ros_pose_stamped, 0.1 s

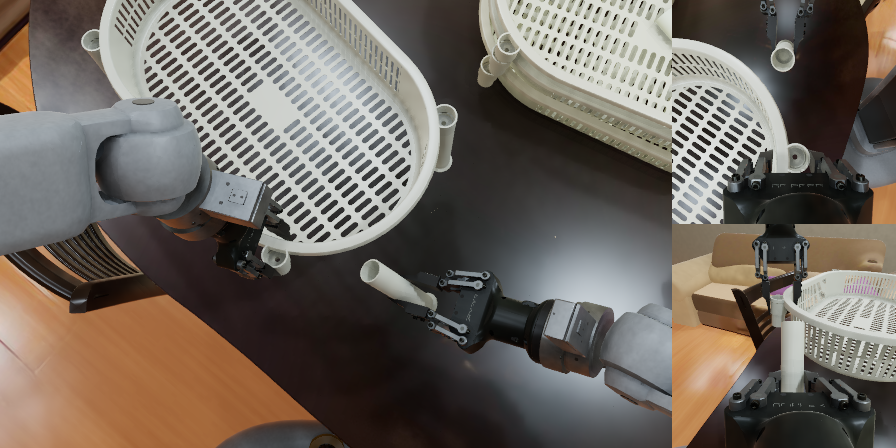R 331 -83 202, 27 84 -48, 95 -30 2, 26. L 361 59 215, -9 -37 -93, -97 25 -1, 42. Camera 171 -17 1194, 23 1 -97, 6 -100 0
right_pose: {position: {x: 0.3313, y: -0.0829, z: 0.2019}, orientation: {x: -0.691, y: -0.510, z: -0.416, w: 0.296}}
right_gripper: {position: 0.0259}
left_pose: {position: {x: 0.3608, y: 0.0586, z: 0.2151}, orientation: {x: 0.600, y: -0.777, z: 0.122, w: 0.150}}
left_gripper: {position: 0.0415}

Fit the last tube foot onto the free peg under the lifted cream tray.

right_pose: {position: {x: 0.3237, y: -0.0710, z: 0.1736}, orientation: {x: -0.695, y: -0.488, z: -0.431, w: 0.306}}
right_gripper: {position: 0.0000}
left_pose: {position: {x: 0.3671, y: 0.0501, z: 0.2182}, orientation: {x: 0.620, y: -0.761, z: 0.130, w: 0.142}}
left_gripper: {position: 0.0000}
